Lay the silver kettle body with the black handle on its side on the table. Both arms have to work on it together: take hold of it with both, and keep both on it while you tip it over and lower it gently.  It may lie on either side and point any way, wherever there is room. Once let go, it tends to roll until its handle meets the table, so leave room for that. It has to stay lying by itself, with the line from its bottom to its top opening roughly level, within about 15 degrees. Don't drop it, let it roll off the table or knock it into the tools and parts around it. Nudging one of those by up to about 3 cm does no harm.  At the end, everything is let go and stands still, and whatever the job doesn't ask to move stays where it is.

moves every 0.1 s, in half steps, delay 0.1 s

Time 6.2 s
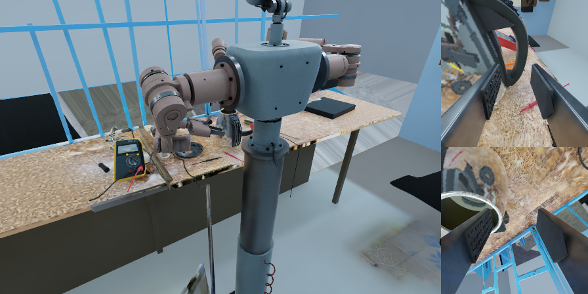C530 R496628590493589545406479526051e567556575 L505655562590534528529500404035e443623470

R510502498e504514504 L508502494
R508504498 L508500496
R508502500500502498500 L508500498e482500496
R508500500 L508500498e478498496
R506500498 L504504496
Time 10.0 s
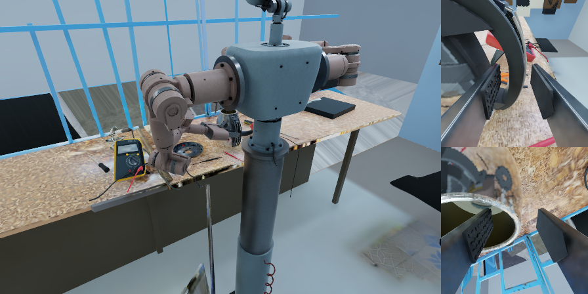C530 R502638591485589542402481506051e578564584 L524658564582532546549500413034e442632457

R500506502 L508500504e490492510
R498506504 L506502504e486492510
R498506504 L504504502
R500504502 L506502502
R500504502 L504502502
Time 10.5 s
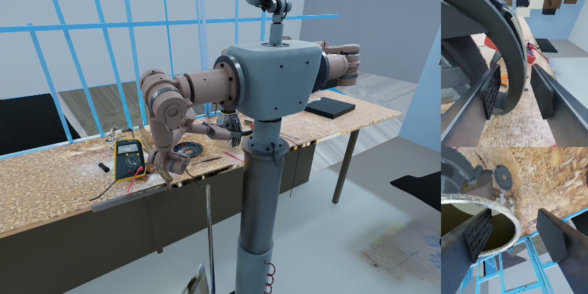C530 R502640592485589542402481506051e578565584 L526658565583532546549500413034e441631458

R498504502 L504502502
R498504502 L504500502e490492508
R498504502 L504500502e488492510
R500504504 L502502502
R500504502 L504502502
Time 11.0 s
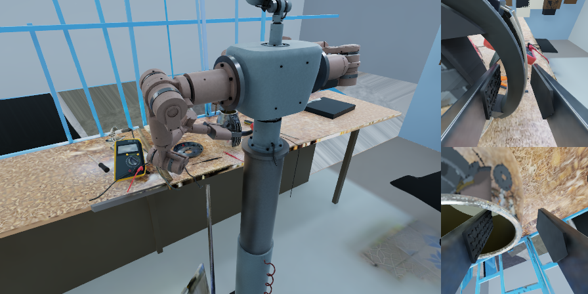C530 R501641592485589542402481506051e578565584 L527658565583532546549500413034e440630459

R500504502 L506500502
R498504502 L504502502
R498504502 L504500504
R500504502 L504502504e492492510
R500504502 L504500502e490492508
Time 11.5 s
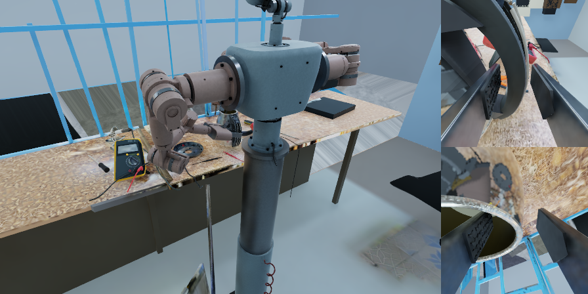C530 R501642593485589542402481506051e578566584 L528659566583532546549500413034e440630460

R500502502500500500460 L502500500500502500465
R500500502500500500460 L500500500500500500465
R500500500500500498474 L500500500500500500482
R502500500500500498484e498510498 L500500500500500500482
R502500502500500500490e502510500 L498500502500500500482
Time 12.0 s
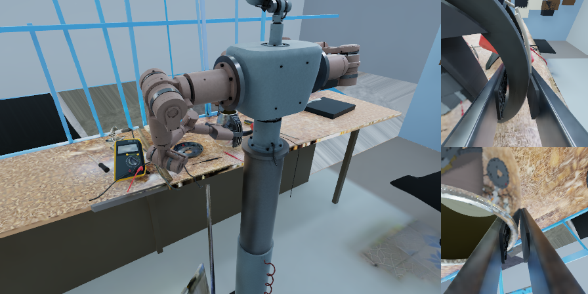C530 R500642593484589542402480506011e578566584 L530659565584532545548498412019e440629461

R502502500500500500490
R502500500500500498490
hold
hold
hold
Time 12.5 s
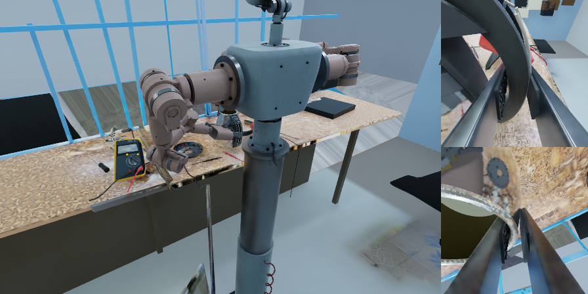C530 R500642593484589542402480505011e578567584 L530659565584532545548498412019e439629461

hold
R498488502502502504490 L492494500502502504490
R494476502502504508490 L486486498502504508490
R492474502504504510490 L478486500504504512490
R492472502504506512490 L474490502506506514490
R492472504504506514490 L474490502506506516490
R492472504504506514490 L474488504506506516490
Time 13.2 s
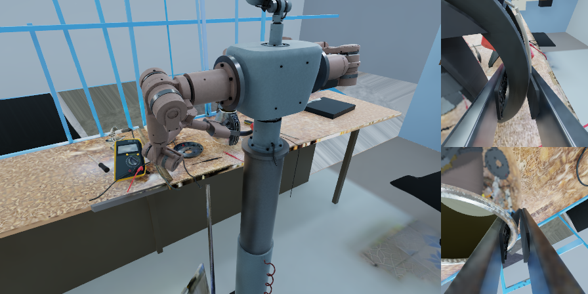C530 R499637593478587545404472508011e579566585 L525656565582538542544504410019e435626463

R494476504504506514490 L470494504506506516490
R494480504506508516490 L470496506506508518490e492488512
R492480506506508518490 L470498506508508518490e496488512
R492480506506506516490 L472496506508506516490
R494484504506506516490 L470500506506506518490
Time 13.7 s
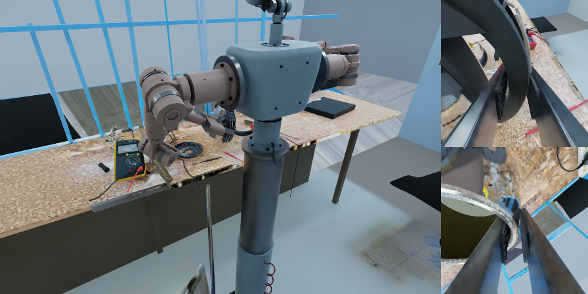C530 R496630594469580551410457512011e582565587 L518655566578548540537515408019e431622467

R494488504506508518490 L470504506506508518490
R496490506506508518490 L470504506506508518490
R496488506504506516490 L470502508506508518490e502488514
R496490506504506516490 L472504508504506518490e506492514
R496494506506506516490 L474504508506506516490
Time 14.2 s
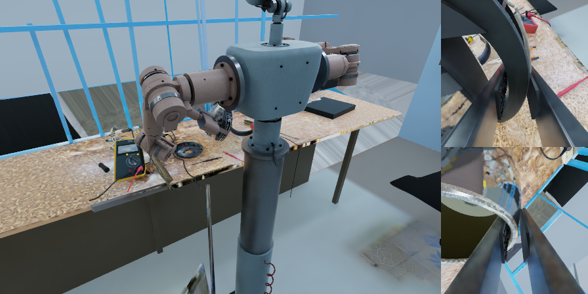C530 R495627595460572557420443516011e585567588 L510656567572559537527525407019e428618471

R496496504506506516490 L472504508506508516490
R496496504504508516490 L472504508504508518490
R498496504504508516490 L472504510504506518490
R498498504504506518490 L472506510506506518490e506492512
R498500504504506518490 L472506508506508516490e510496510
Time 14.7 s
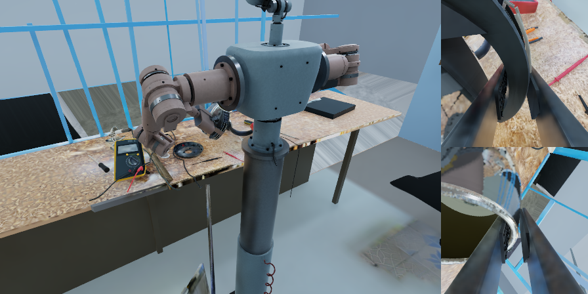C530 R494625597453561563432429518011e587572588 L502658569563569535516533407019e426613475

R498500504504506516490e502506498 L476506508504508516490
R498502504504506514490e498504498 L474506510504506516490
R498502504506506514490 L472504512504506516490
R498502504504508516490 L474506510504508518490
R498504504504506516490 L474506510504508516490e510494510
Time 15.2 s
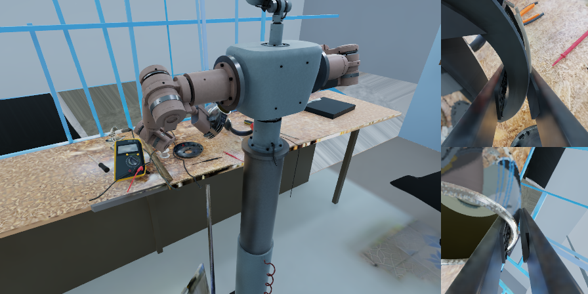C530 R494626598449553568443420519011e588575588 L495660571556576534506537407019e426610478

R498506504504506516490 L472506512504506516490e512496510
R498508504504506516490 L476506510504506516490
R498506502504508516491e496514492 L476504510504508516490
R500506502502508516491e494510492 L474506510504508516490
R498508502502506516491 L474506512504506516490
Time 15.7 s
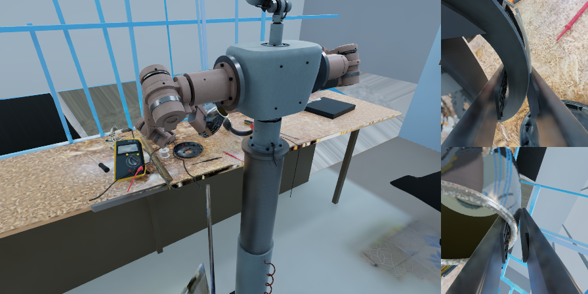C530 R493627599446541573458411519010e588582586 L488662574545583533493541409019e427607481

R498510504504506516491 L474506512504506518490e514496510
R498512504504508518491 L474506512504508518490e518498510
R500512504502508516491 L478506512504508516490
R498512502502506516491 L478506512504508516490
R498514504502508516491 L476506512504508516490
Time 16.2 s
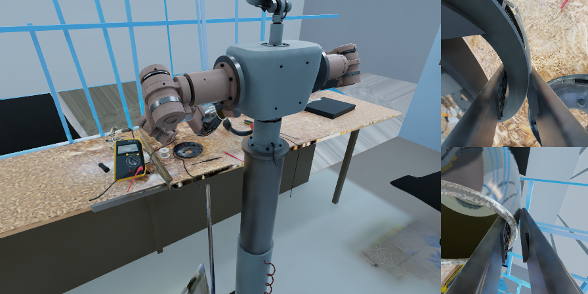C530 R493630600445532577472406518010e587588583 L481664576535587534482541411019e429605484

R500516504502508518491e492524482 L474506512502508518490
R500516502502508518491e494524482 L476506512502508518490e518496510
R500516504502508516491 L478504514504508516490e520502508
R498518502502508516491 L480508514504508516490
R498520502502508516491 L478508514502510518490
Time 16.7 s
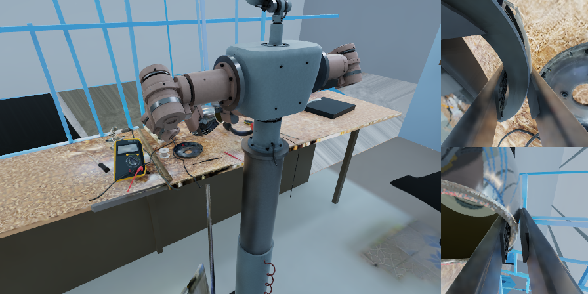C530 R493634602447520582490402517010e586596578 L473666580522591534468540414019e432603487

R500520504502508516491 L476506514502508516490
R500520504502508516491 L478506514504508516490e518500506
R498524502502508518491 L478508514504508518490e522502506
R498526502502508518491 L482510514502510518490
R500524504502508518491 L480508516502510516490
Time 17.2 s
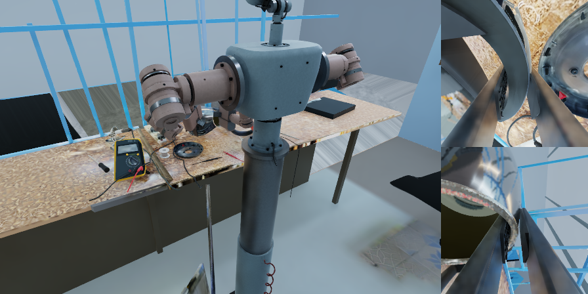C530 R492640603450510586506401515010e585604570 L467669584510593535456536417019e435601489

R500524504502508516491e500540458 L480506516502510516490
R498526502502508516491e498540456 L484508514502510516490e524502506
R500528502500508514491 L486508514502508514490e526508504
R500524502500506510491 L490508512502508512490
R500518502502506510491 L492508512502508512490
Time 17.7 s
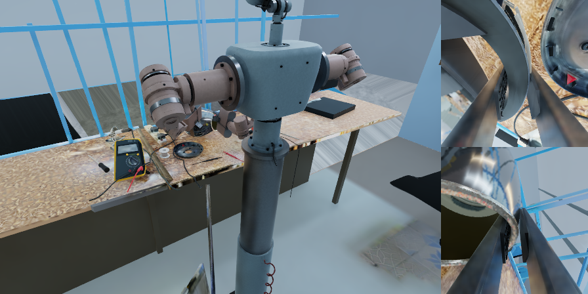C530 R492645604455502589520403512010e584612561 L462671587501593536448531421019e439600491

R500512502500504508491 L496504508502506508490
R500512500500502506491 L498502504500504506490
R500514502500504506491e502520474 L496504506500504506490
R500514502500504506491e502522470 L496506508502506506490e518508500
R500514502500502506491 L496506506502504506490e520510498
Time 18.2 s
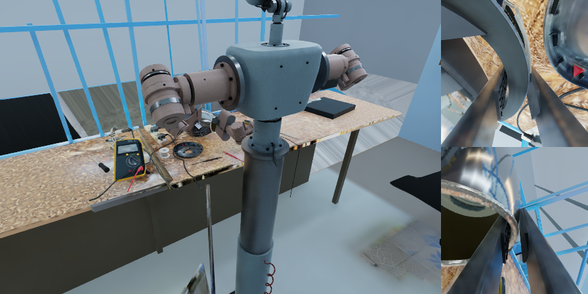C530 R492648605458498591526404510010e583615555 L460672589496593537443528423019e441599492

R500514500500502506491 L500506504500506506490
R500512500498504506491 L500504506500506506490
R500510500 L500504506500504504490
R500508502500502504491 L500502504500504504490
R500508502e502514478 L498502504
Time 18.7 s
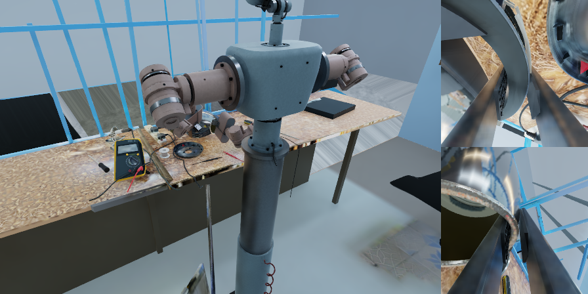C530 R492651606460496592531405509009e581617550 L459674591492592538441526424019e444600492

R500508500500502504492e504514478 L500504504500504504490
R502510500 L500502502
R500508500 L500502502500504502490
R500508500498502504492 L500504502e512508498
R500508500 L500504500500504504490e514508498
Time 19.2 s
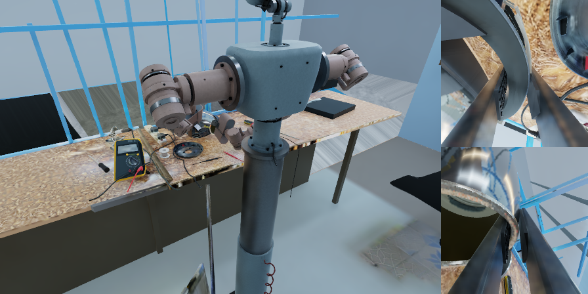C530 R492652606462494592533406508009e581619547 L458674592491592539439526425019e444600493

R500508500 L502504500
R500508500498500504492e502510484 L500502502
R500508500e502510480 L500502502500502504490
R502512500498502504492 L500504502
R500510500
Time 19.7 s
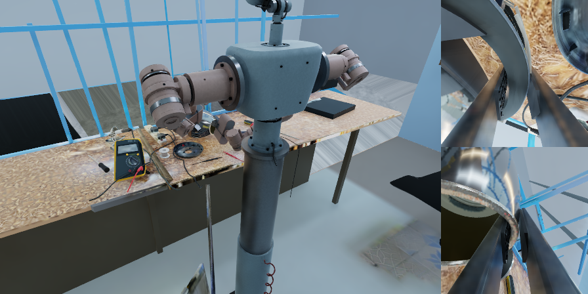C530 R492652607462493592535407507009e581620544 L458674593489591539437524426019e446600493

R500508498 L500502500500504502490
R500510500498502504492 L500504502
R500508500e496504480
R500506498
R502508500
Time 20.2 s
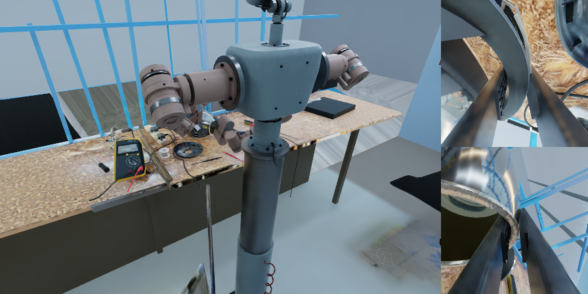C530 R492653607464492593536407506009e579620541 L457675593489591540436524427019e446600493

R500506500
R500506498
R502506498
R500506498
R500506500
R502506500
R502506498498500502518 L500500500500500502514
R500506500498500502517 L500500500500500502511
R500504500500500498506
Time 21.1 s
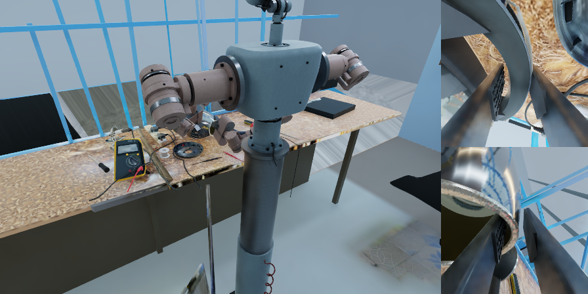C530 R493654607464493593538408508022e579621540 L457675593488591540435523428029e446600493

hold
hold
hold
hold
R506500494500500500528 L500492496
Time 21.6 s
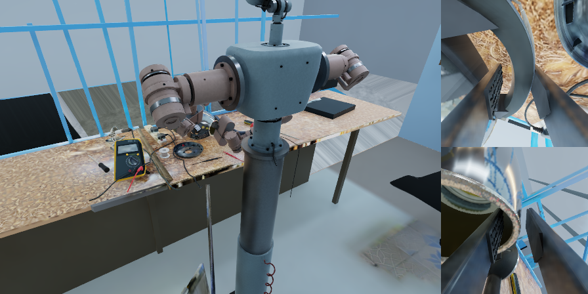C530 R493655607464493593537408508026e580621540 L457675593488591540435523428030e446600493

R512500488500500500528 L502486494
R516500486500500500508 L502480492
R520502484 L502476488
R520502484 L502476488
R518500486 L502478490
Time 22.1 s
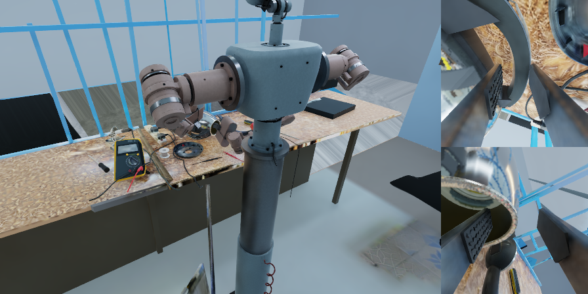C530 R497655603464493593537408508053e584624541 L458668592488591541435524428030e445600492

R514498486 L500480490
R514500488e522516494 L500480492
R514500490e522516492 L502482492
R510502494 L502488494
R506498494 L500490494
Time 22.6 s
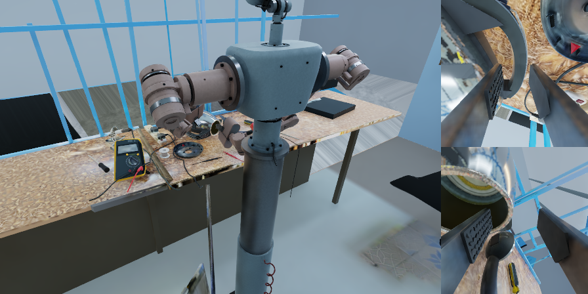C530 R500655601464493593537407508053e588626541 L459664590488591541435524428030e443601492

R506492494 L500488494
R508492494 L500488494
R508494496 L500488494
R506496496 L500490496
R504496496 L502492496
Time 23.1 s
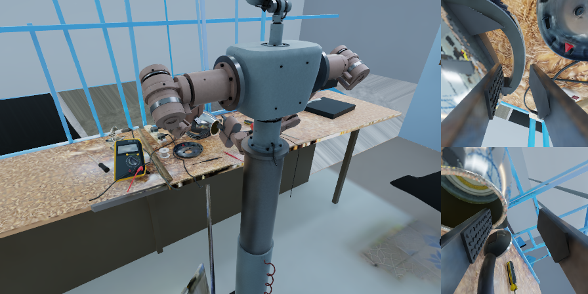C530 R501653599464493593537408508053e590627542 L459661588488591540435524428030e442601491

R504496496 L500492496
R504496498 L500492496
R508484494e518508500 L502482492
R510472492e522508506 L504472488
R508484496 L502482492
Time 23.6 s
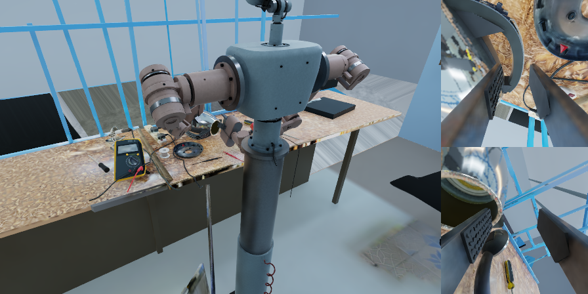C530 R503650597463493593537407508053e593628543 L460658586488591540435523428030e442601491

R502496500 L500496498
hold
hold
hold
hold
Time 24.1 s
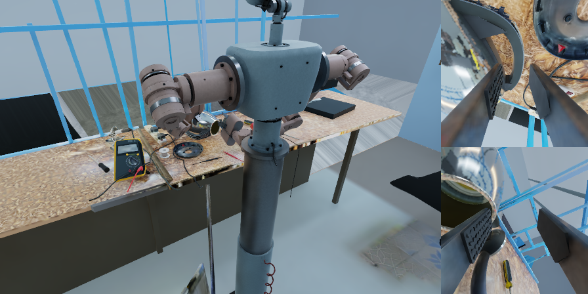C530 R503649597463493593537408508053e594628543 L460657585488591540435524428030e442601491

hold
hold
hold
hold
hold
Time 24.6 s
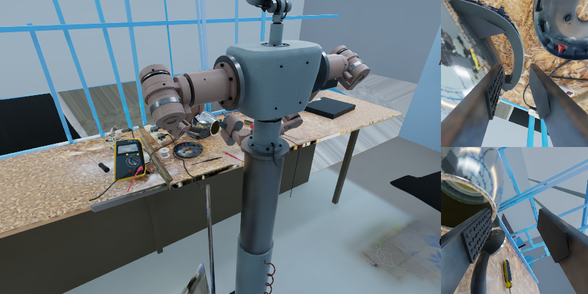C530 R503649597463493593537408508053e594628543 L460657585488591540435524428030e442601491

hold
hold
hold
hold
hold
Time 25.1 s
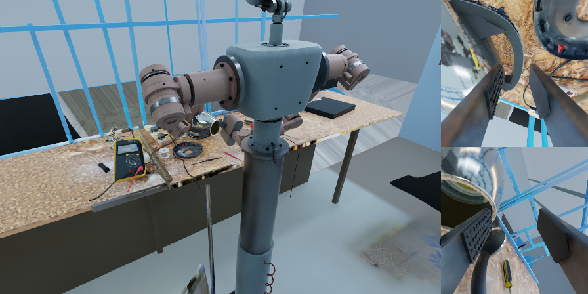C530 R503649597463493593537407508053e594628543 L460657585488591540435524428030e442601491

done
